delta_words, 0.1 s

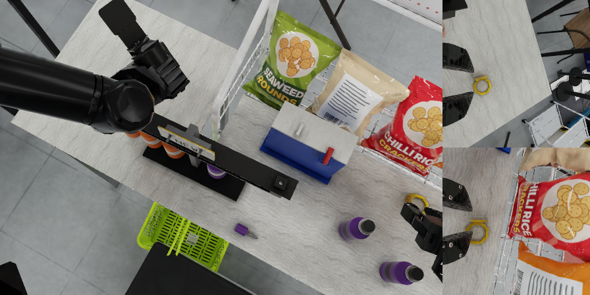R 425 884 106, 14 87 48, 96 0 -28, 33. L -164 804 413, -27 83 49, 79 -10 60, 33. Camera 975, 0 96 26, 100 0 0

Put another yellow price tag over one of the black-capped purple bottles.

R right 1 down 20 away 8 cw 1 close 1 L right 0 close 1
